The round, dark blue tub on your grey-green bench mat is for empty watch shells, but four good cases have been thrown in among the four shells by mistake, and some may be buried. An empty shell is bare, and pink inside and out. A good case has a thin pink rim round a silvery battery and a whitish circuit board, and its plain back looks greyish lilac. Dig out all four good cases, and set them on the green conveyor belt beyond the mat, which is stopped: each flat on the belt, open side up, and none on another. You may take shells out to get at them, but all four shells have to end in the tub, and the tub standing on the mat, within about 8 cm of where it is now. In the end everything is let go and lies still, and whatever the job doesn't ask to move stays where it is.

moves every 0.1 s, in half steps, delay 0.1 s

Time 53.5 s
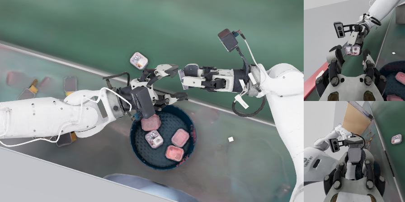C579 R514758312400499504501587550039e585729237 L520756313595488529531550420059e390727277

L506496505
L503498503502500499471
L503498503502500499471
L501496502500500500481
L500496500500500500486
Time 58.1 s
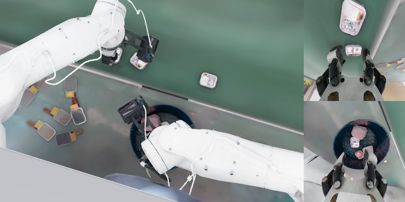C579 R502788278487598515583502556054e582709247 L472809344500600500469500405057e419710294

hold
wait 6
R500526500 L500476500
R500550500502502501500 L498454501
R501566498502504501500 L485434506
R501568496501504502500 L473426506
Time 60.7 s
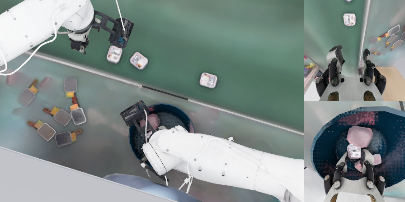C579 R502805279486598517584502555037e580719246 L456780345500600500470500405059e401693292

R498412499
R497396505
R499396502e515460500
R499434502e508480498 Le502486501
R495476504 Le502486501
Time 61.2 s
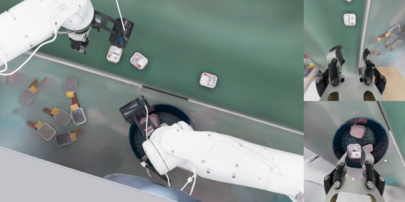C579 R502786279486598517584502555037e583711246 L456780345500600500470500405059e401692292

R498498499
R497498497
hold
hold
hold
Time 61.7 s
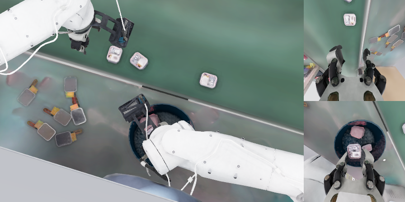C579 R502784279486598517584502555037e584710246 L456780345500600500470500405059e402691292

hold
hold
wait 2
R533496519
R564494539
R596492561
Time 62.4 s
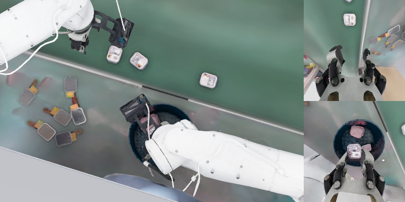C579 R505784280485597517582503557037e586710244 L456780345500600500470500405059e402691292

R606492569
R614494573499506498490
R613498571499506498490
R611506571499506498490
R608514568
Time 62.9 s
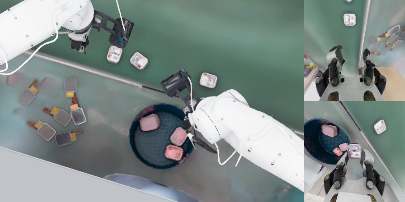C579 R529783296486598516582503557037e595707236 L456780345500600500470500405059e402691292

R605534565
R604550561
R597566552
R592570550497504497490
R561576536
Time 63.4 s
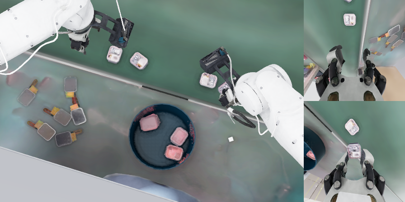C579 R553793311486598517583502556037e596709234 L456780345500600500470500405059e402691292

R534580523
R514562506
R510540499e492528500
R506520500e497520497
R504514499
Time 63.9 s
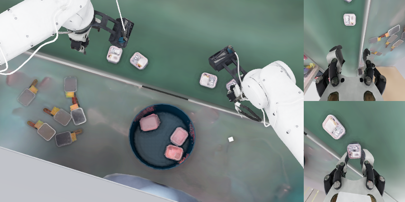C579 R559806315487598516583502556037e592715237 L456780345500600500470500405059e402691292

R504508501500502500515
R507504502500502500515
R505502503500502500511
R506502500
R504502501
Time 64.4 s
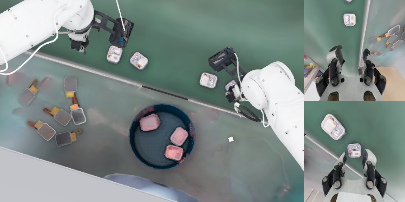C579 R559807315487598516583502556050e592716237 L456780345500600500470500405059e402691292

R504502501
R504502501
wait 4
R502484499
R500468500
R509444495
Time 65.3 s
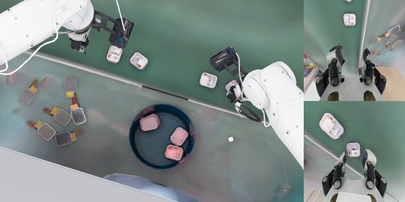C579 R560806315487598515584502554050e593716236 L456780345500600500470500405059e402691292

R514430492
R535418483
R543412475
R544416474
R537424478
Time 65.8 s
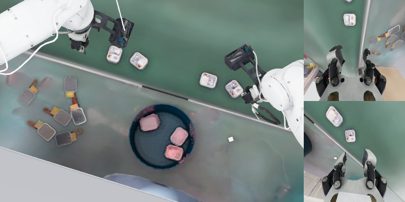C579 R567789310487598515584502554050e600708230 L456780345500600500470500405059e402691292

R525444484
R518460490
R505482494
R499492498
R495496497
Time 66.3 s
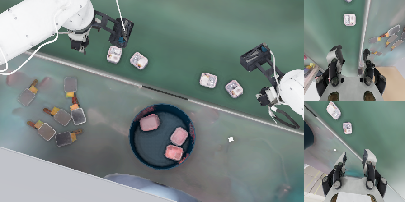C579 R573779307487598516584502554050e604704224 L456780345500600500470500405059e402691292

R495496497
R498496499
hold
hold
hold
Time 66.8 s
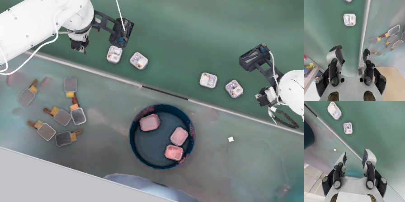C579 R573779307487598516584502555050e604704224 L456780345500600500470500405059e402691292

hold
hold
hold
hold
hold
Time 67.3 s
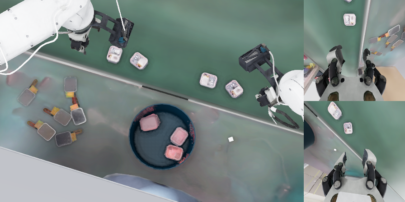C579 R573779307487598516584502555050e604704224 L456780345500600500470500405059e402691292

hold
hold
hold
hold
hold
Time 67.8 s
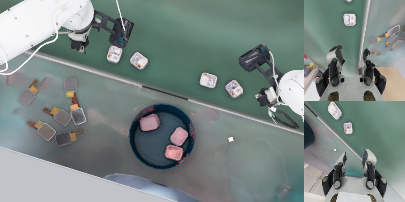C579 R573779307487598516584502555050e604704224 L456780345500600500470500405059e402691292

done
